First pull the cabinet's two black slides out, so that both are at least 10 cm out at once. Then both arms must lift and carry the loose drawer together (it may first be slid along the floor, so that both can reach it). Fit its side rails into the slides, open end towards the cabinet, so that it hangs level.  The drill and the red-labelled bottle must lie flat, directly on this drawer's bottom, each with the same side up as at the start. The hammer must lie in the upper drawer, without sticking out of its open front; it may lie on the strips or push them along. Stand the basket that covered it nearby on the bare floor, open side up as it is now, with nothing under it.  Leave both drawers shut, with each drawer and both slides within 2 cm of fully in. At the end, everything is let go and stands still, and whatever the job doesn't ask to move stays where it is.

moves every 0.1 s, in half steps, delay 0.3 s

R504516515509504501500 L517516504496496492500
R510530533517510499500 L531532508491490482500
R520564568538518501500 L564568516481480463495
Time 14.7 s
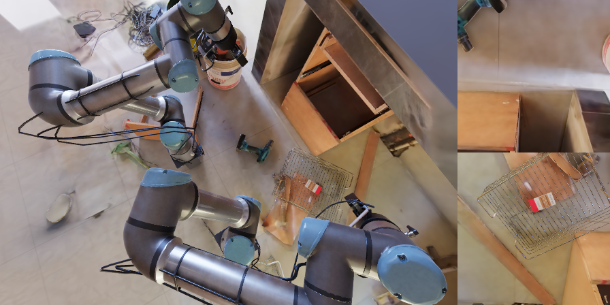C575 R600650243543587526446501584088 L509657386537589527445498584088

R529592598552528501500 L592598525473470446495
R537618625569536500492 L618626532464462431491
R541636645580540503492 L636644537459456420491
R542648657587544503488 L644656540455454412490
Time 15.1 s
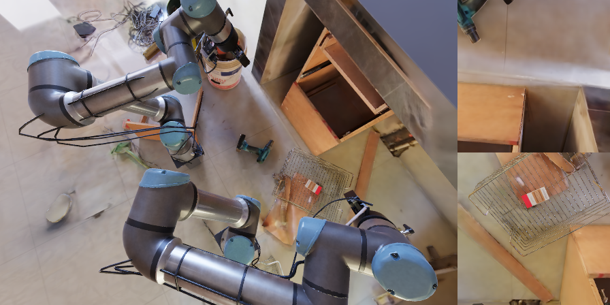C575 R601654246544585531449495586088 L513660387543587525442505581088

R542654665592544503488 L645658541453452411491
R529618627570534503494 L610626532463462430494
R526614623568532502492 L612628531462462427491
R515586596552524501495 L585602523469470441494
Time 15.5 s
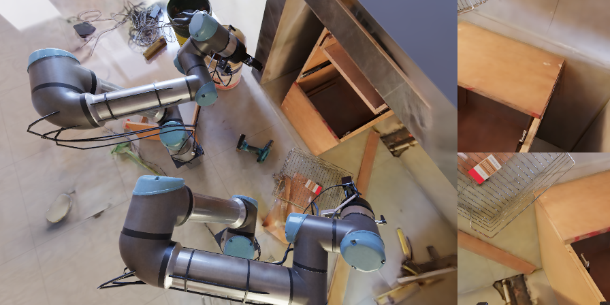C575 R607669262550572547464468588081 L529676391564574522436535568079

R521590598554526502500 L592606525469468439500
R514576584545522501500 L572584519474474452500
R521586591549524502500 L585598523470470444494
R515574579545522501500 L567578518477476456500
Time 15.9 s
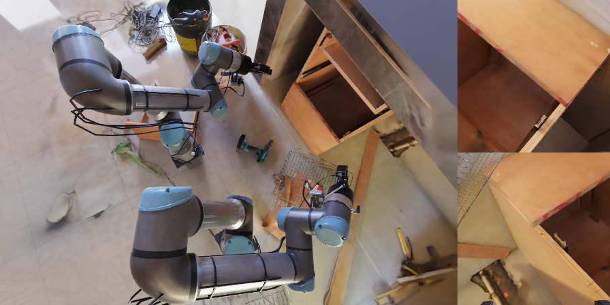C575 R611683277557558558476444579074 L543690395579557523440562551073

R521586591552526501500 L586598526472470445500
R516574578545522501500 L564578519478478457500
R521594598557528502493 L584598525472472445494
R526612616567532501493 L603616530467466435500
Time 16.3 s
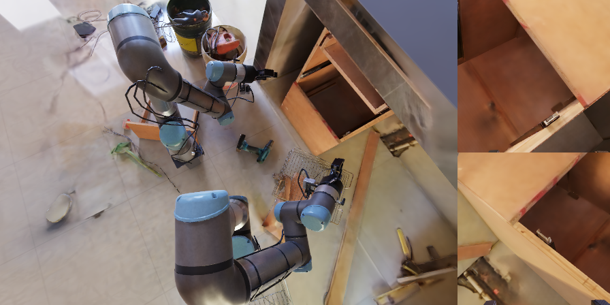C575 R614693288563546562484429569072 L553701398587541528451579536069

R535630636578538501489 L617630534464462428493
R539646648587542500489 L623640536460458423493
R536650649588544501491 L603624530465464434493
R531648645587542503493 L581604523470470444495
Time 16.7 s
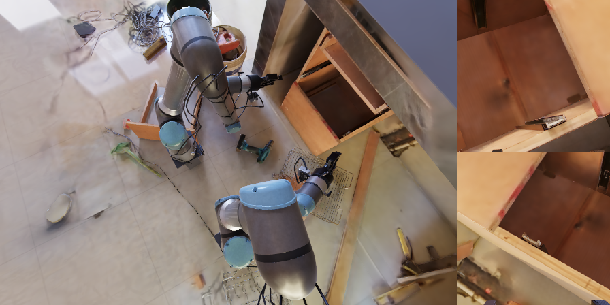C575 R617702297569535563490417556072 L562710401590528533464590524065

R521626620574536501495 L551572514479480462500
R515602596559528501500 L531546508488488475500
R509570563540518500500 L517526504494494487500
R505542537524510499500 L508514503497498493500
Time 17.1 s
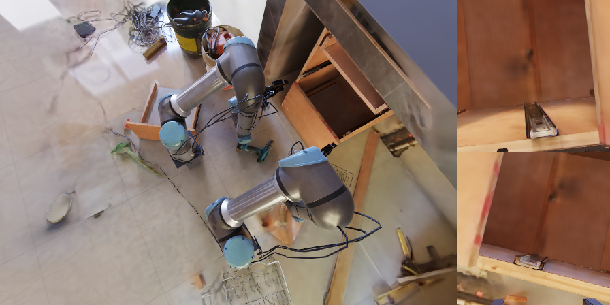C575 R624720317581511557498402521060 L577727406588505546492600504058

R501524520514506500500 L504508501
R501512510507502500500 L502504501
R499506504
hold
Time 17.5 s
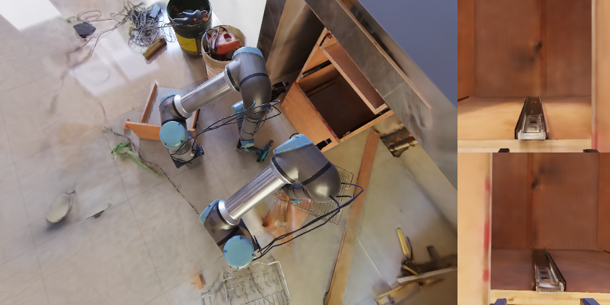C575 R626730326586501551500400502057 L580731407587500550500600500056

hold
hold
hold
hold
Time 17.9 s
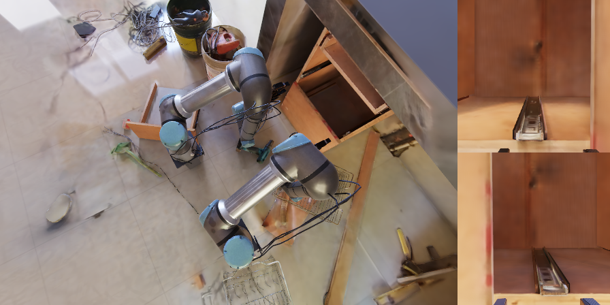C575 R626731327587500550500400500057 L580731407587500550500600500056

hold
R516496508 L514496507
R532494517 L531494515
R563490535500500500505 L563490535500500500506
R591484551500500500505 L589486550500500500506
R603482559500500500508 L601484557500500500508
R606482561500500500508 L604484560500500500508
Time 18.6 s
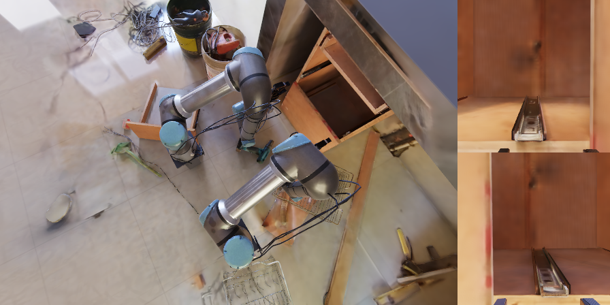C575 R627731328587500550500400499057 L582731407587500549500600500056

R596486554 L595486556500500500505
R588492549 L587490550
R573498541 L573494541
R565500536 L564500538
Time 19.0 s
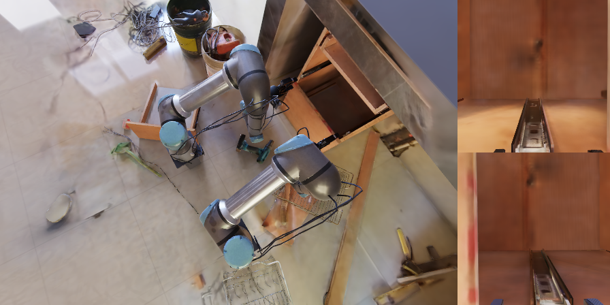C575 R638729334587499550500400499063 L593730414587501549499600500063

R546500525499502502460 L546502525500500500460
R531502515499502502460 L529502517500500500460
R518502509499500502460 L516502508500500500460
R509502504 L509502504
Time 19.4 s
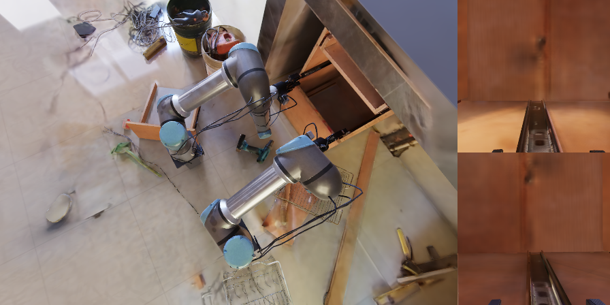C575 R647728339587499550500400499065 L602729419587500549500600500065

R506502502500500500460 L503502502500500500460
R504498501500500500460 L502502501500500500460
R504498501500500500460 L497502498500500500460
R504498501500500500460 L497502498500500500460
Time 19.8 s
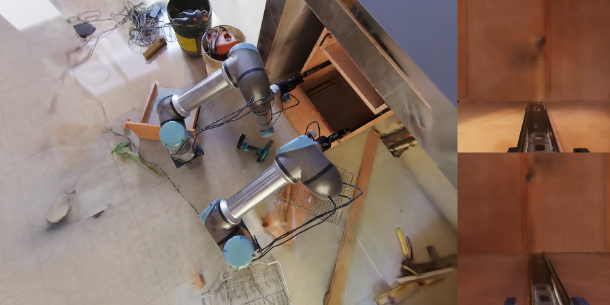C575 R650728341587500550500400500043 L605729421587500549499600500043

hold
hold
hold
hold
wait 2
